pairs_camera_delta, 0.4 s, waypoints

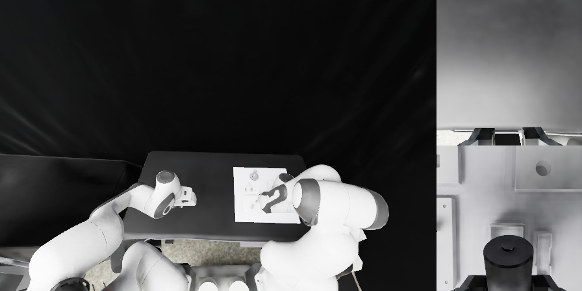R 328 349 1056, 0 69 73, 100 1 -1, 32. L -209 308 907, -1 66 75, 100 -1 2, 21. Camera 1089, 1 -66 -75

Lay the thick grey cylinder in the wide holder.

R: position x=-3 y=+8 z=+17 rotation rx=+0.1 ry=+0.1 rz=+1.0 grip=-32 | L: position x=+0 y=+0 z=+0 grip=+1
